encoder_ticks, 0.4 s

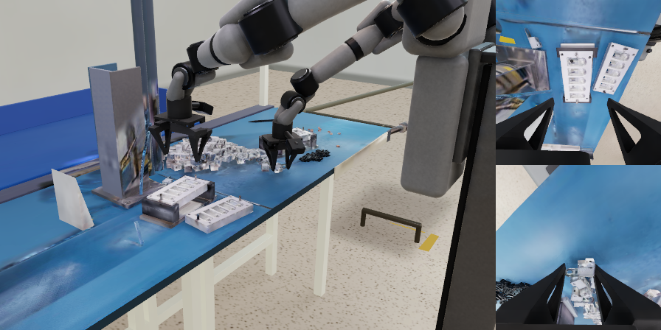R joints -53 29 -81 -76 -34 -9 -55, 432 -90 22, 2 1 -100, 54 84 1, 43. L joints -51 48 -57 -92 -13 37 -71, 491 249 146, 0 0 -100, -99 -12 0, 89. Camera -277 1014 537, 56 -75 -36, -80 -60 1
1442,2374,1130,1186,1665,1949,1419,43,1468,2594,1398,997,1905,2470,1241,89

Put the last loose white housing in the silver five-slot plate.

1359,2497,996,1012,1550,2083,1479,33,1468,2594,1398,997,1905,2470,1241,89
